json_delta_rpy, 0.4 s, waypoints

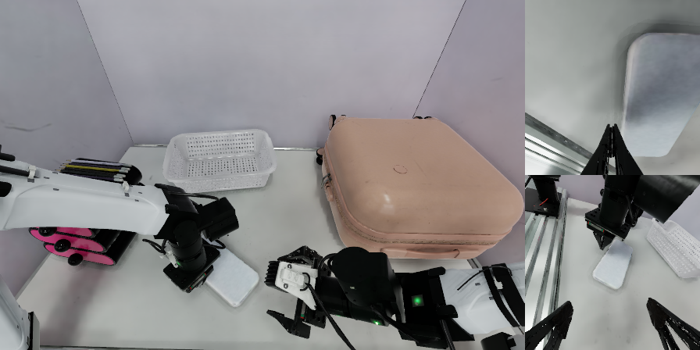R 132 -31 123, 36 79 -49, 93 -23 30, 91. L 175 148 42, -1 0 -100, 80 -60 0, 0. Camera -88 6 601, 75 0 -66, 2 -100 2

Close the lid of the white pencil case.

{"right": {"position": {"x": 0.0, "y": 0.0, "z": 0.1}, "rotation": {"roll": 0.1, "pitch": 0.0, "yaw": 0.0}, "grip": 1.00}, "left": {"position": {"x": -2.0, "y": 3.1, "z": -18.4}, "rotation": {"roll": 0.8, "pitch": 0.5, "yaw": 0.5}}}
